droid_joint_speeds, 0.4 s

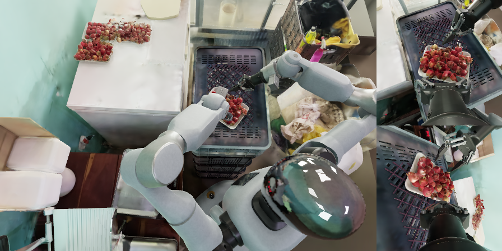R joints -134 -1 97 111 11 22 -50, 455 -280 345, 43 58 -70, 62 38 69, 0. L joints 112 85 -82 -103 -147 34 -10, 394 -154 344, 19 -36 -91, -87 -49 1, 98. Camera 108 225 1305, 31 -22 -93, -58 -81 0

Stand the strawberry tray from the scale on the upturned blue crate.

[0.02, 0.01, 0.02, -0.02, 0.03, 0.01, -0.05, 1.00, -0.04, -0.03, 0.00, -0.02, 0.00, 0.02, 0.02, 0.04]
